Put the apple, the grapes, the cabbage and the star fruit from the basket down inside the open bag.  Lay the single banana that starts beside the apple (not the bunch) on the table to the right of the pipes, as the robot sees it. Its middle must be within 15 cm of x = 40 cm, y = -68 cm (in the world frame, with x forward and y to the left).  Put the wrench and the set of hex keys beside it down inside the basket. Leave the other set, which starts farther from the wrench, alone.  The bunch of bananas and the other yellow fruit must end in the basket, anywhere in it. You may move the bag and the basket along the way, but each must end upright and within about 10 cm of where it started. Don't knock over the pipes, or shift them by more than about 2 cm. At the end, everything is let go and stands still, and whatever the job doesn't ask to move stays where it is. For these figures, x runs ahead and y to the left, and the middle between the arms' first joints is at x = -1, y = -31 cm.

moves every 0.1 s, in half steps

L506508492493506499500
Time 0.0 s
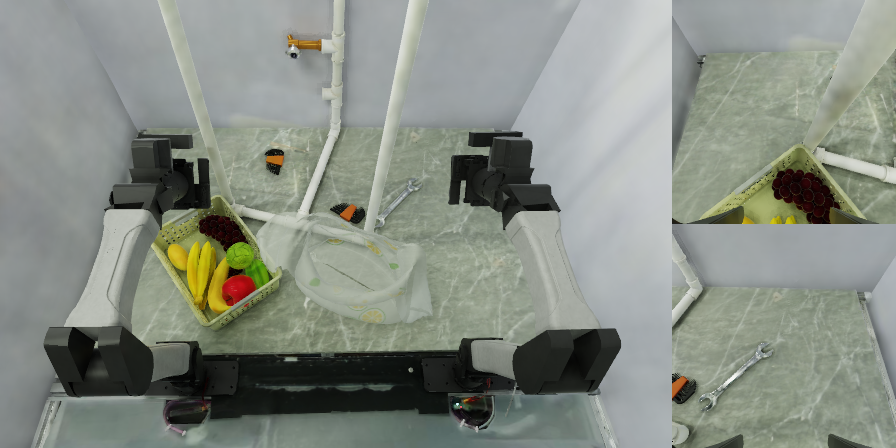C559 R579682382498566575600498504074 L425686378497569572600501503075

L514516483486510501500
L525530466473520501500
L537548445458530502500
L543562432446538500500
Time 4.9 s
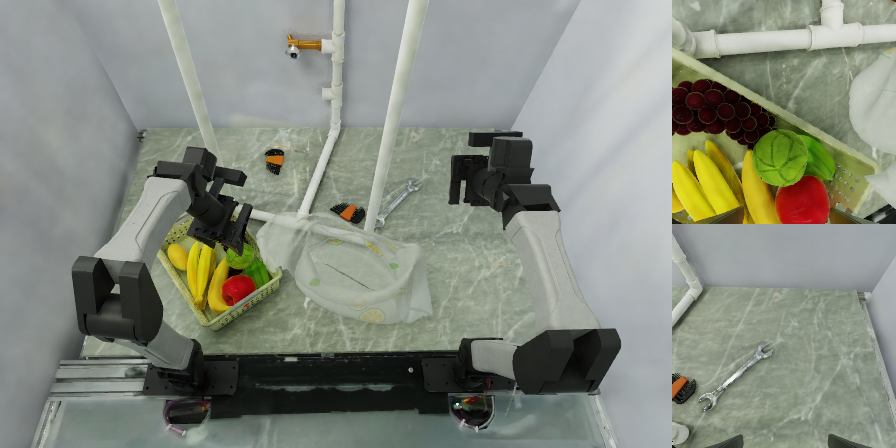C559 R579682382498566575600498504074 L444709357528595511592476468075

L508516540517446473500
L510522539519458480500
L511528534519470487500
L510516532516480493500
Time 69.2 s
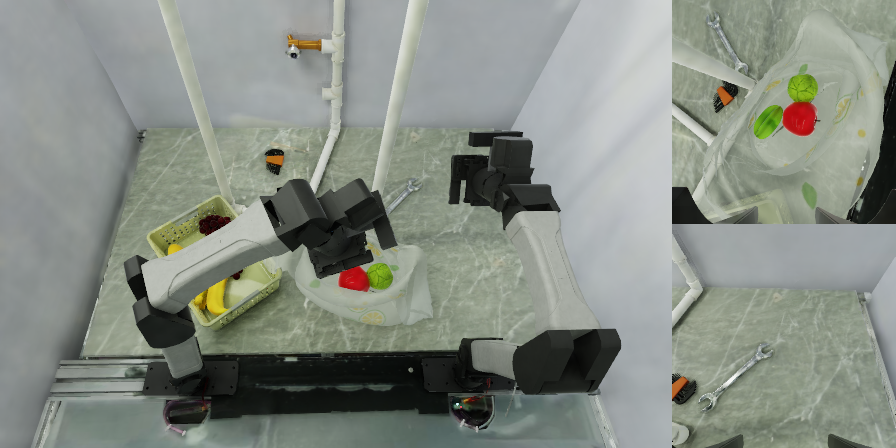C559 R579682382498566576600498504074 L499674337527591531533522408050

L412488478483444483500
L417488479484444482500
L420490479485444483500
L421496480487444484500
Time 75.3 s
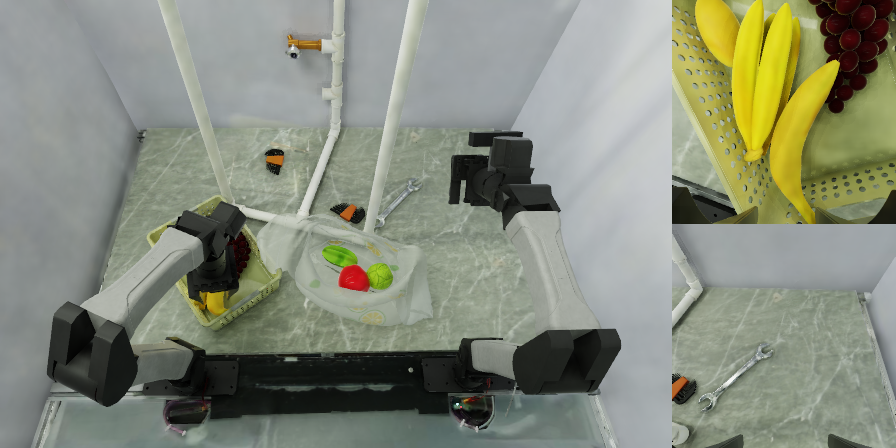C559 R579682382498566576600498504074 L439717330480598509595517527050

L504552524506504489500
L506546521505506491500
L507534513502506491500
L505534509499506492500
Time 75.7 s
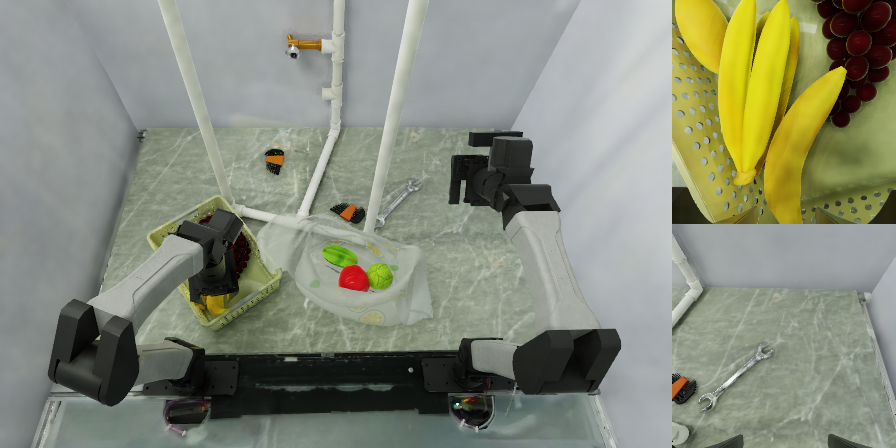C559 R579682382498566576600498504074 L438724332482598512595514527050

L505532509498504493500
L505528507497504495500
L505528504497504495500
L505526504497504495500
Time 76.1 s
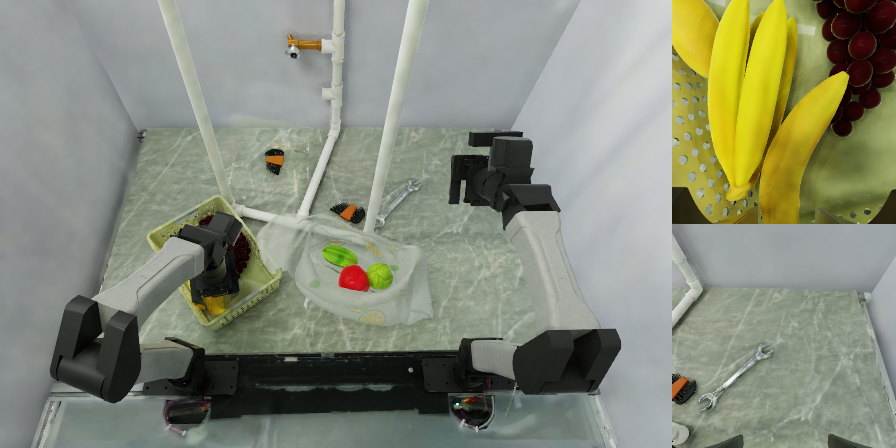C559 R579682382498566576600498504074 L438728333482598513595514527050

L504526501497504495500
L504520501495504496500
L504518495494504495500
L502518491491504495500
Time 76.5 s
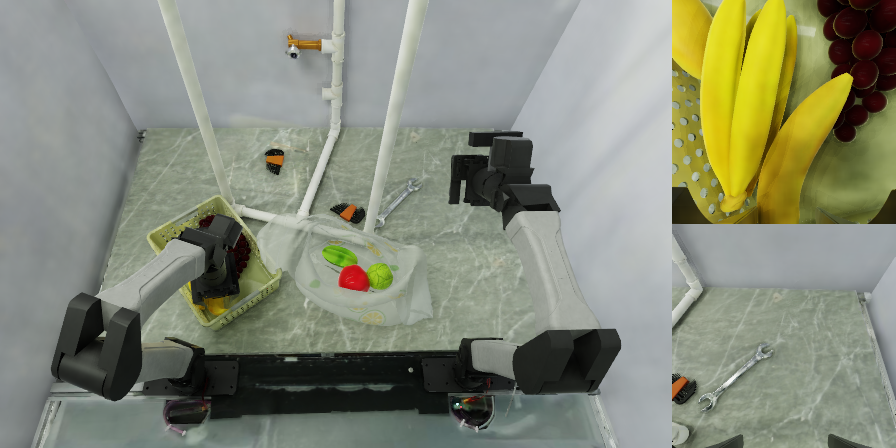C559 R579682382498566576600498504074 L437730333483598513595513527050

L499520486490502497500
L500518484488502498500
L502514488490504497500
L503510493493504497500
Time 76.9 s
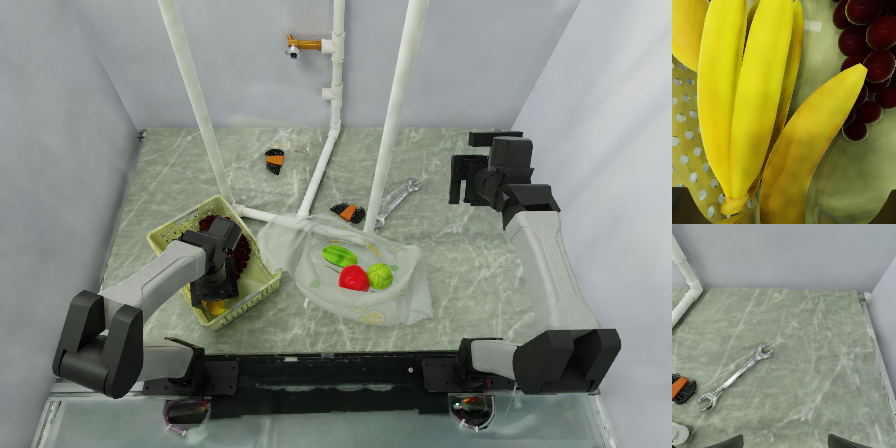C559 R579682382498566576600498504074 L436732331482598511595515527050

L504508495493504497500
L504506495493502497500
L505506494493502497500
L504506495494502495500
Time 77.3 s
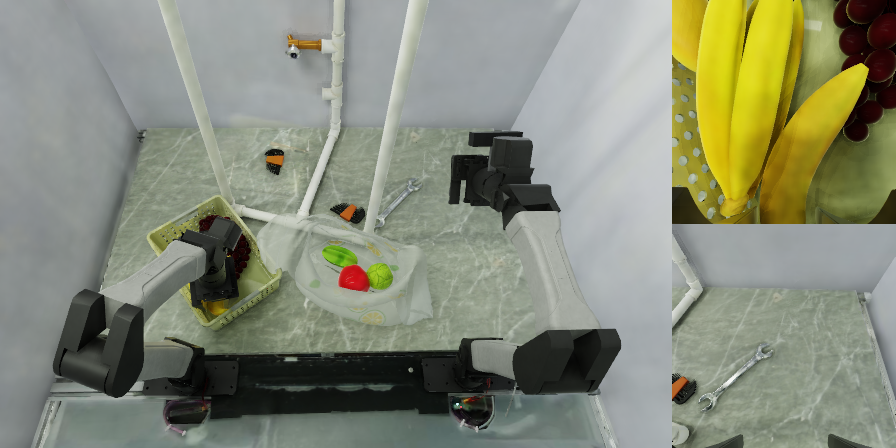C559 R579682382498566576600498504074 L436732331482598510595515527050

L504506495494502495500
L505504494494504495500
L507506495494504495500
L507506495493504497500
L507504495493504497500
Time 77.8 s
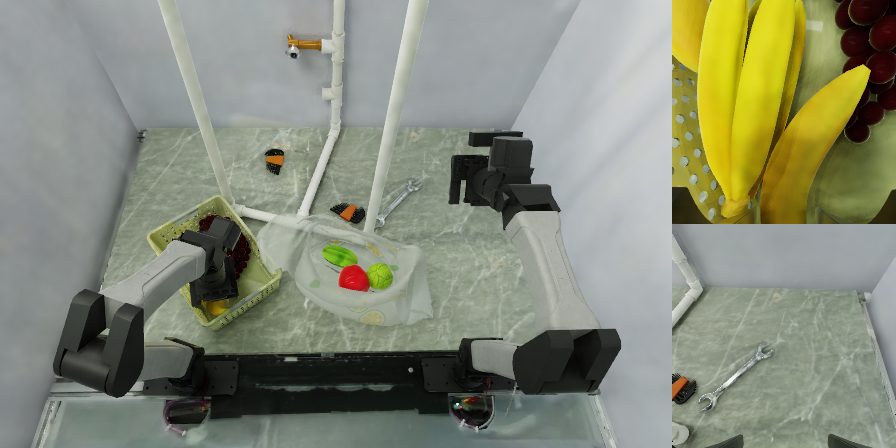C559 R579682382498566576600498504074 L436732331482598510595515527050

L505504494493504497500
L507504495494504495500
L507504495495504496500
L507504495495504496500
L507504495494504495500
L507504495494504495500
L507504495495504496500
L507504495495504496500
L507504495494504495500
L507504495495504496500
L507504495495504496500
L507504495495504496500
L507504495494504495500
L507504495494504495500
L507504495495504496493
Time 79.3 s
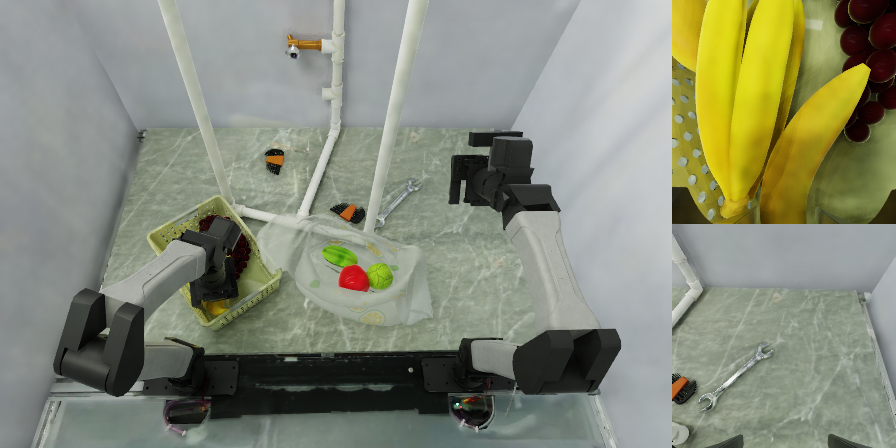C559 R579682382498566576600498504074 L436732331482598510595515527050

L504504495495502496493
L504504495495502496487
L504504495494502498487
L504504495494502498487
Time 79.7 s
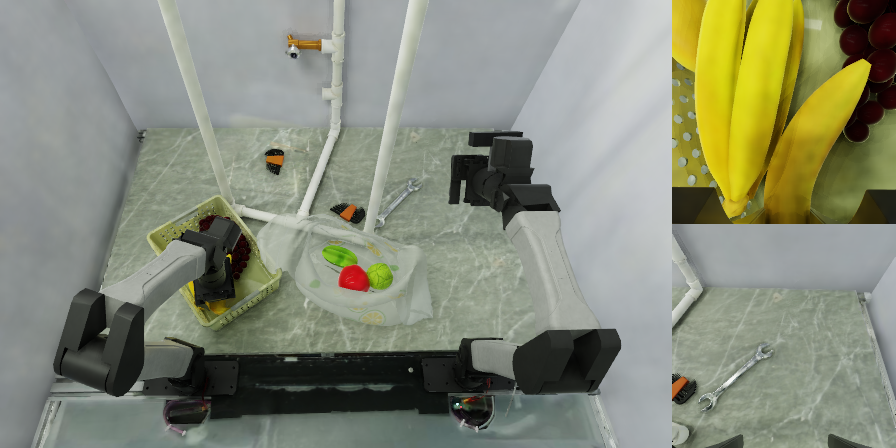C559 R579682382498566576600498504074 L436732331482598510595515527033

L504504495494502498487
L504504495495502496487
L504502495495502496487
L504502495497502497493
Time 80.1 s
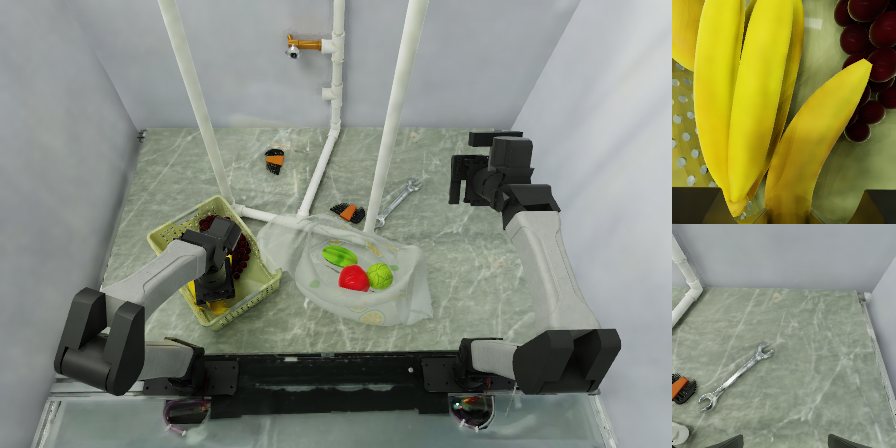C559 R579682382498566576600498504074 L436732331482598509595515526030

L503502497497502497493
L503502497497502497493
L503502497
L503502497
L503502497
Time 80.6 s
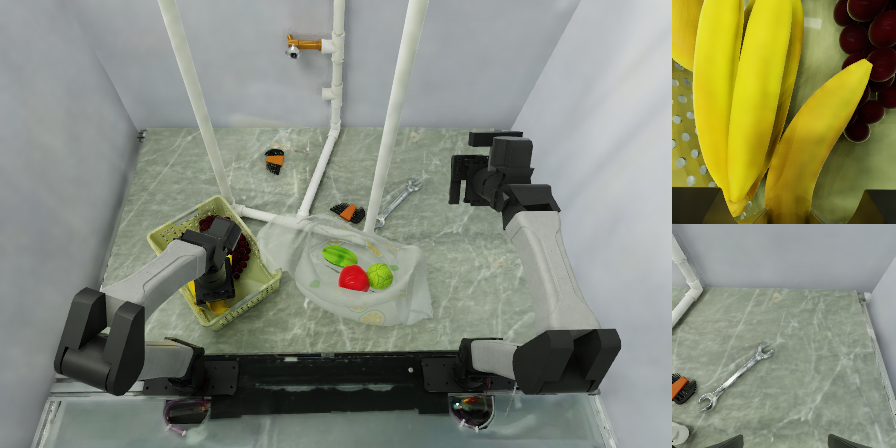C559 R579682382498566576600498504074 L436732331482598509595515526030

L503502497
L503502497
hold
hold
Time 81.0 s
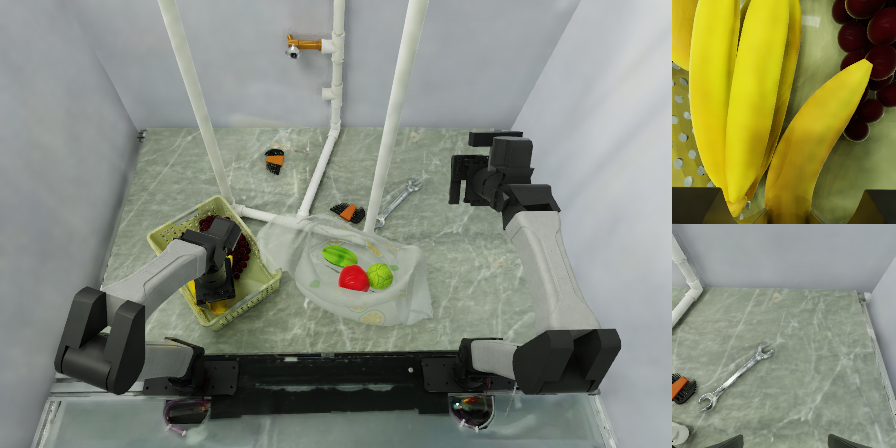C559 R579682382498566576600498504074 L437732331483598509596514526030

hold
R500500500500500500492 L502486501497500500490
R500500500500500500492 L502474504494500501490
L501444506490500502490
L501414506486500504490
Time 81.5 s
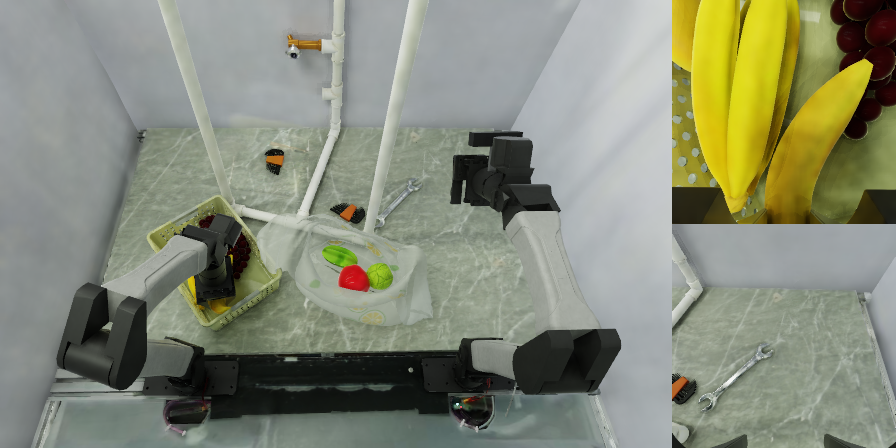C559 R579682382498566576600498504066 L437729332483598506596515525030

L499424504489500504490
L503428513494502501490
L507432516496504499490
L515422533499506494490
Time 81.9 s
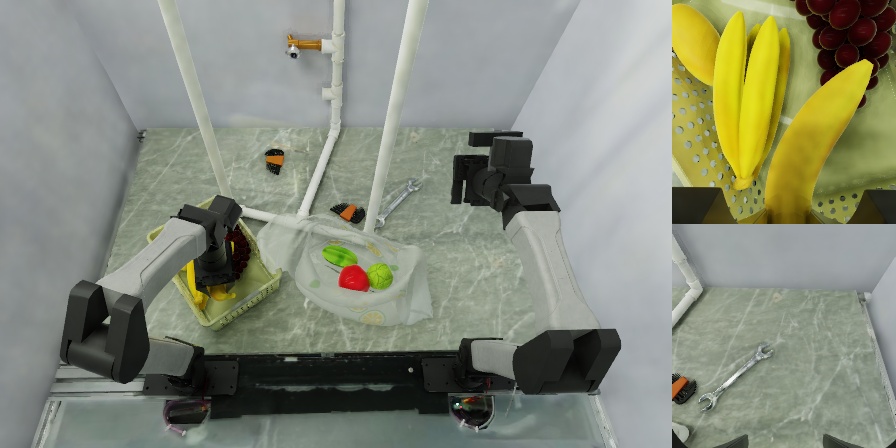C559 R579682382498566576600498504065 L439719336485599506596514524030

L514430534505504494490
L516430534509506492490
L519428528513508490490
L524416535516510487490
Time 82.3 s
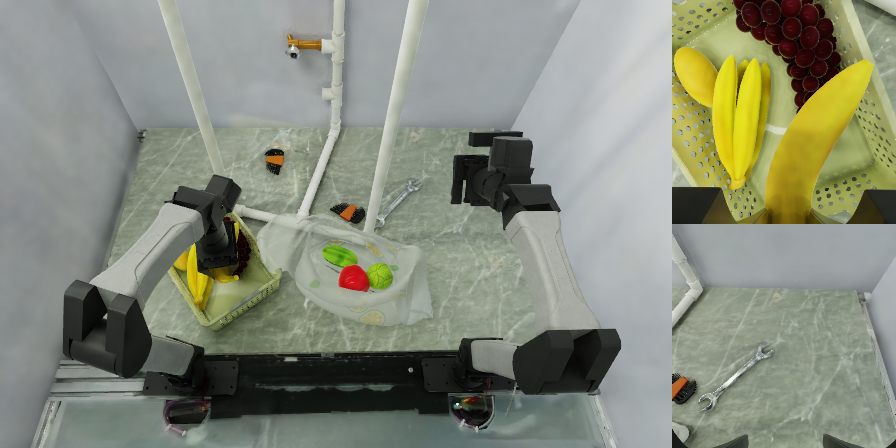C559 R579682382498566576600498504065 L442710343491599513598506521030

L520426532517508488490
L523424529519510487490
L525422523520512485490
L530410524524514483490
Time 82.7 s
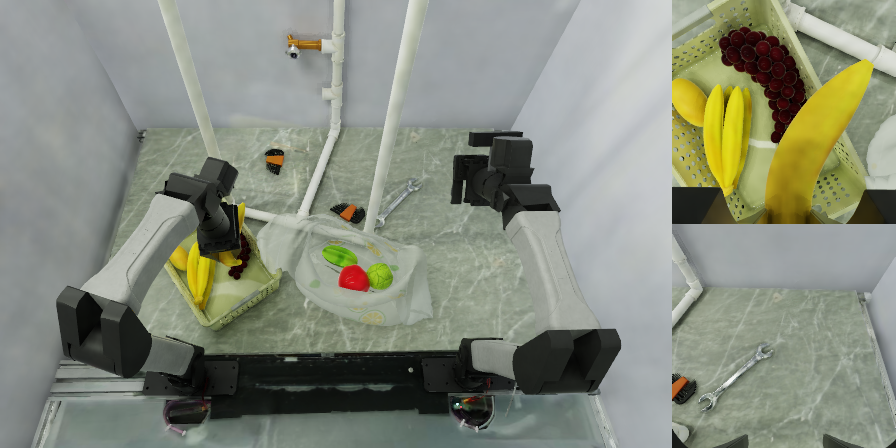C559 R579682382498566576600498504065 L447701349500597523599496516030

L534402525529518480490
L538398520530520478490
L534404512529518480490
R485494496503500505500 L539402509529522480490
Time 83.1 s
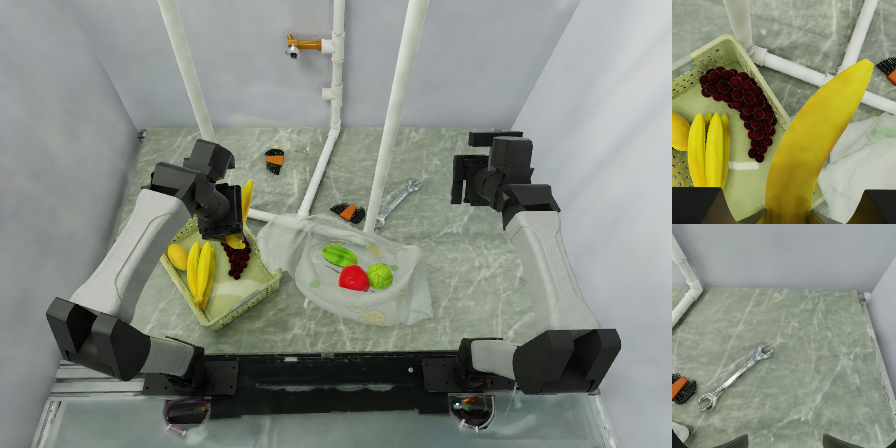C559 R579682382498566576600498504065 L452689355512593535598484507030

R470488489507500508500 L547402505529524477490
R467486486508500509500 L544412502526524480490
R449476477515498517500 L547418497525524479490
R439470471518500522500 L551424495523526478490
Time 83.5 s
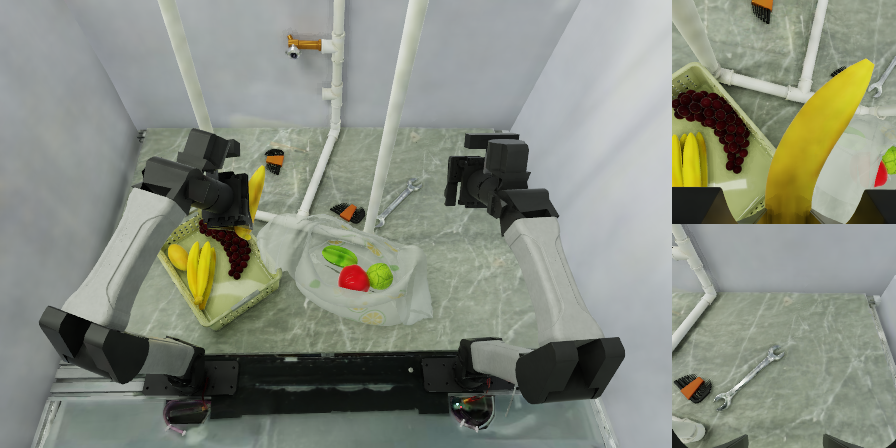C559 R573680379493563578600503507065 L458681356525588540597475494030

R431466470520500526500 L554424497525528476490
R426462471523498529500 L558426498525530476490
R429460470522498530500 L560432499523530475490
R430462466520498532500 L564436498520532475490
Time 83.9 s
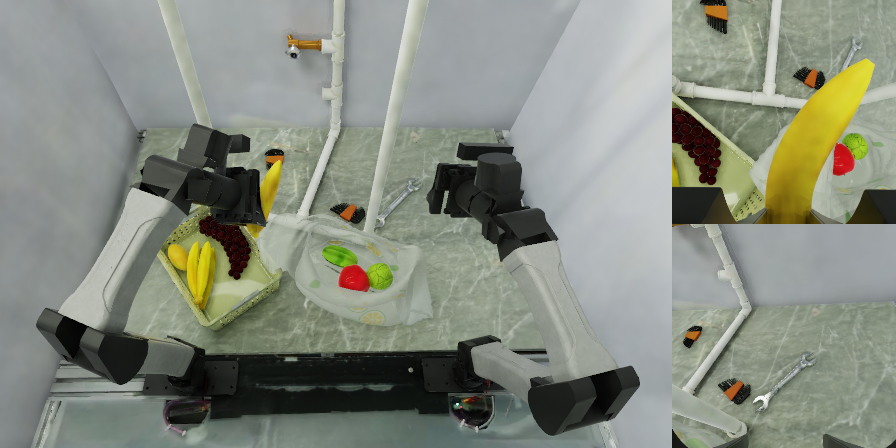C559 R561674373481553582598515513065 L466675355540582540592465480030

R452472479515500525500 L547448499518524481490
R455472476515498525500 L551454500516526480490
R449472471514496527500 L560460499514530480490
R441470465516492528500 L564462500512530479490
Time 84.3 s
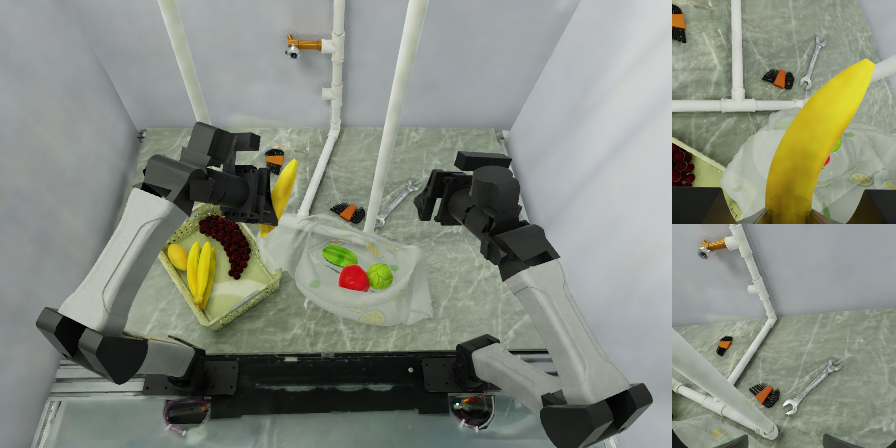C559 R552670368472545585595525519065 L473672354552577536584458467030

R439462458516490534500 L571466498510534478490
R442458458517490537500 L573466495509538476490
R451464465512492533500 L566466495510534478490
R447464464511490534500 L570468493509536476490
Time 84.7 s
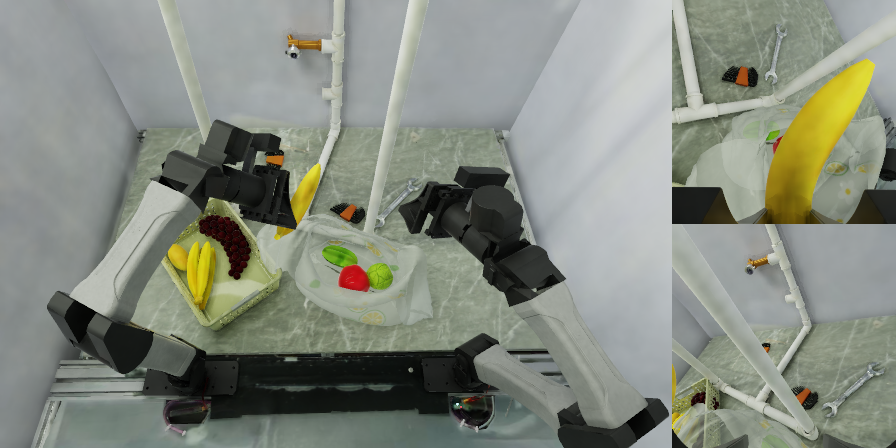C559 R543665360458533584588537529065 L483672352565572525573450454030

R445464460511488537500 L576468489509538474490
R452470467509490533500 L566470492508534478490
R460470467508490532500 L563472492508534478490
R465470474506490531500 L556472491508532478490
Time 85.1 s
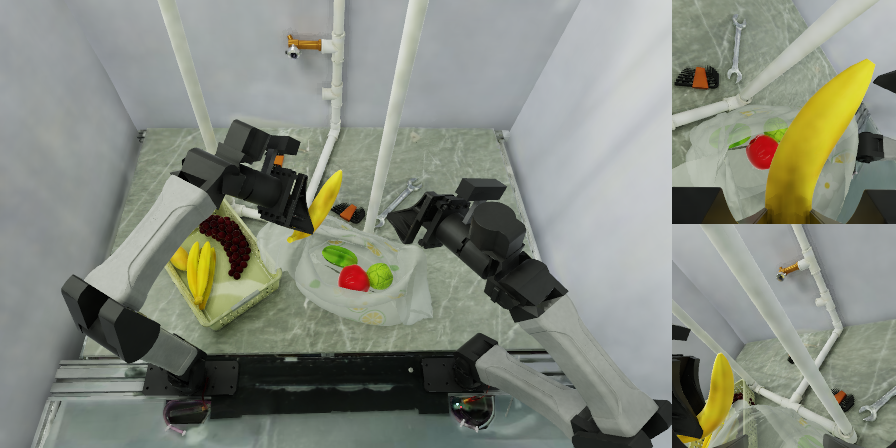C559 R535661353447523582579548538065 L492672350574566511560443444030

R466476472504490527500 L554472490509530479490
R470482476502492523500 L545472492509524482490
R474484479502492520500 L541474494508520483490
R480490484502494517500 L534476496509516486490
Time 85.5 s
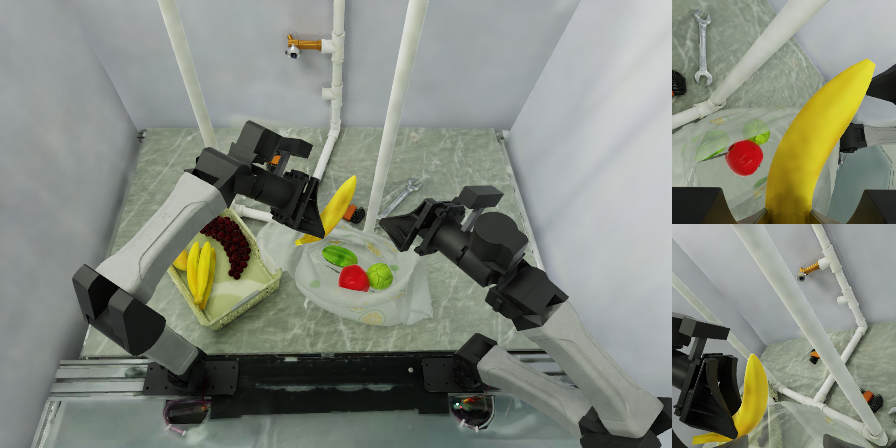C559 R531659349440517578572554543065 L497673348579561502549439438030

R483492486501496514500 L532478498507514488490
R484492487501496511500 L530480498508512491490
R486492489501496511500 L528480500508512491490
R492494494501498508500 L522478502508508493490
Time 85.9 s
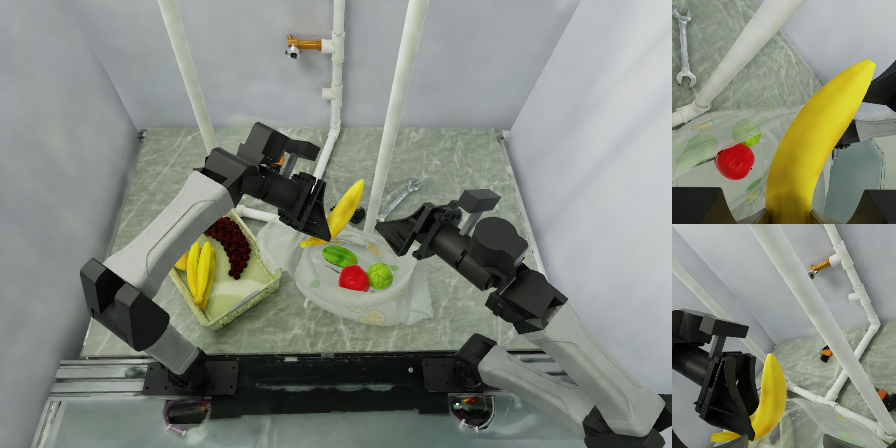C559 R528658346437515576568557546065 L500674347581559496544437436030

R492498491501498508500 L522478502508508493490
R489500488501496508500 L522480502508506493490
R490502490501496506500 L520482501507506495490
R495500496 L516482503507504495490
